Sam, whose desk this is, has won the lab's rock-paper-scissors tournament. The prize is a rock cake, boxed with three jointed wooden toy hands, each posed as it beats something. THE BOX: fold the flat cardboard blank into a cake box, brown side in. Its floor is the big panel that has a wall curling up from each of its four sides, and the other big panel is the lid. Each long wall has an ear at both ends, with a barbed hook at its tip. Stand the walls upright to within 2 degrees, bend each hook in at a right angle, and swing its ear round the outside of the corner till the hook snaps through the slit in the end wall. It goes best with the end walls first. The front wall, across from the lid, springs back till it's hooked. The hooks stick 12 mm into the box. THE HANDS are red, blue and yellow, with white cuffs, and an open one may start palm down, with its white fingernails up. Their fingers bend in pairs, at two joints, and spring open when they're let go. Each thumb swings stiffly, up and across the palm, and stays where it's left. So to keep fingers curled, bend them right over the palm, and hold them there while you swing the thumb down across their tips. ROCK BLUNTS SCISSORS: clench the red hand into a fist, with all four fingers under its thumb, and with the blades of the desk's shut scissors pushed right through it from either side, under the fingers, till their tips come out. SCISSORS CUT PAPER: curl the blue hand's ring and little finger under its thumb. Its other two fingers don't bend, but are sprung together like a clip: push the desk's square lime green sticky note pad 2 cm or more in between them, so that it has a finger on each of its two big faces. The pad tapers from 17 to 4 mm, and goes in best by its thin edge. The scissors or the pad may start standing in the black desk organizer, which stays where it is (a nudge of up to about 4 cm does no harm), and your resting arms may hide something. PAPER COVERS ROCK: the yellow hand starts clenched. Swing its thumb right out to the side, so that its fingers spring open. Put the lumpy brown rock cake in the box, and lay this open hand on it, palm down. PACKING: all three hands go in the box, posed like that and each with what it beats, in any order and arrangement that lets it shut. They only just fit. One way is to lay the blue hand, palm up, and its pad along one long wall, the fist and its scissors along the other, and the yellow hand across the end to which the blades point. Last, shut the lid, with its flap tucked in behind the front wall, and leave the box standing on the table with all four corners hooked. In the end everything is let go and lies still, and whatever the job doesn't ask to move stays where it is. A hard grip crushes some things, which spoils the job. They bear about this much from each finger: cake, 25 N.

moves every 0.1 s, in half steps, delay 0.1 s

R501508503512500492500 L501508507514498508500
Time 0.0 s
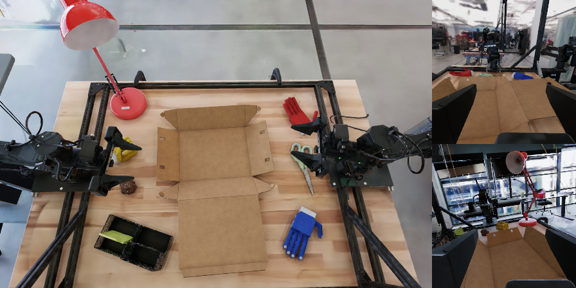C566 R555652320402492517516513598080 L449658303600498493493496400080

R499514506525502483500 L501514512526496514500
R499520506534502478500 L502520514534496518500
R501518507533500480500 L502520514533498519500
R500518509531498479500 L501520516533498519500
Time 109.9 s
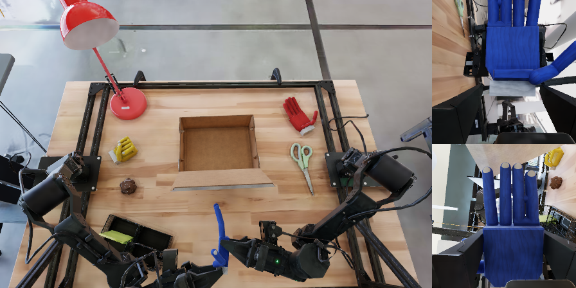C566 R505658254405492530495599512061 L506659239593501536505401488066

L511498505
L509500504
L508498502
L504500500498500499460
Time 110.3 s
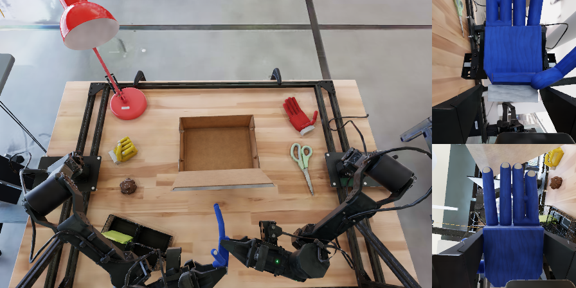C566 R505658254405492530495599512061 L508659239593501536505401488066

L503500499498500499460
L500498500500500500460
L500500500500500500460
L500500500500500500460
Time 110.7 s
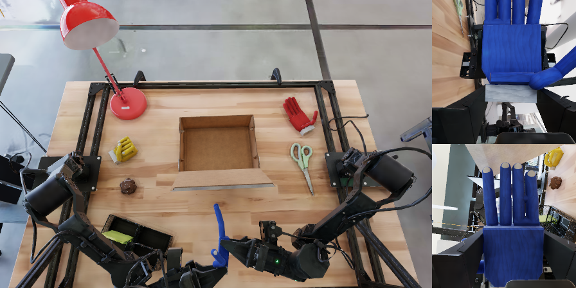C566 R505658254405492530496599512061 L508659239593501536505401489049

L500500500500500500460
hold
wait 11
R500500500500500500516
R501500498500500500516
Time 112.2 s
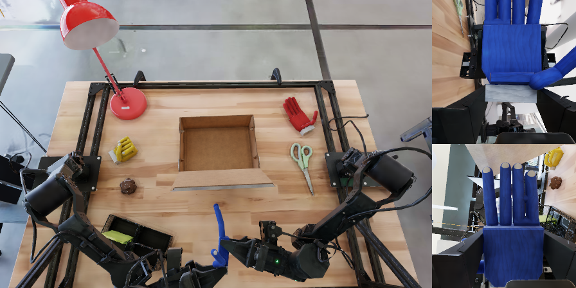C566 R505658254405492530496599512061 L508659239593501536505401489049

R500498500499500502514
hold
R500506500
hold
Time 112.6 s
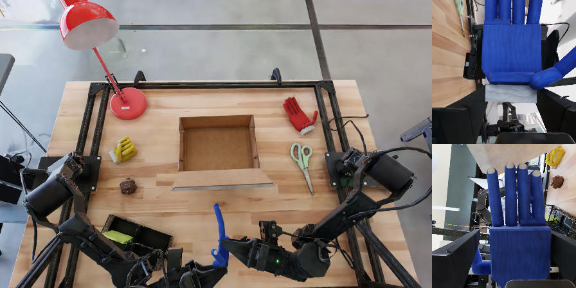C566 R505657254405491530494599511075 L508659239593501536505401489049

hold
R510502498
R518502495
R520502494
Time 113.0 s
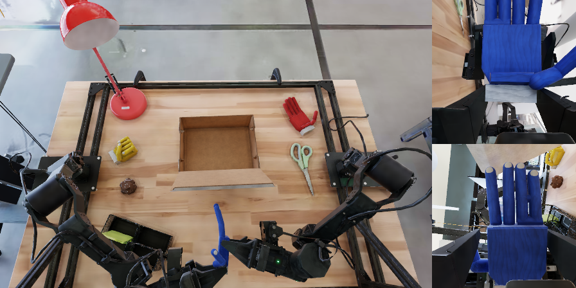C566 R506658254405491530495599511075 L508659239593501536505401489049

R518500495
R516500494
R515500496
R513500495
